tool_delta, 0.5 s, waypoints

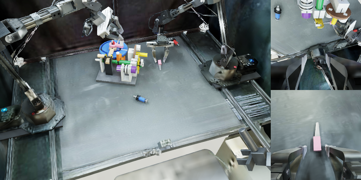R 139 850 996, 2 83 -55, -100 0 -4, 40. L -64 571 841, 59 80 11, 4 -17 99, 34. Camera 864, 0 74 67, 100 0 0

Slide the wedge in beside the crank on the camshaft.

R500500500500500500501 L496506497498498492500
